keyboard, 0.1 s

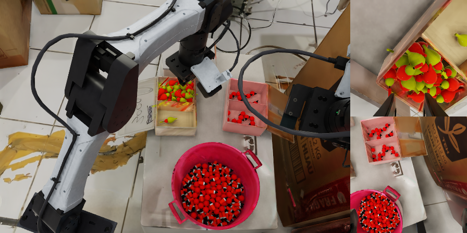R 251 415 198, 13 91 40, 94 1 -33, 98. L 54 617 412, -2 100 -1, -75 -2 -66, 27. Camera 713, 3 90 44, 100 -4 0

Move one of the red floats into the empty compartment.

L> f3 w1 x1
